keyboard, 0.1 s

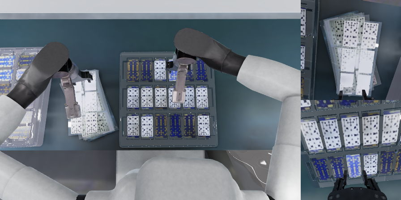R 96 1051 302, -4 100 2, -100 -4 9, 37. L -258 1045 261, 3 100 2, -98 3 -18, 49. Camera 1137, 0 98 18, 100 0 0

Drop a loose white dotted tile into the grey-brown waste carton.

R> w1 q1 l1 x2 L> f1 s3 e1 x1
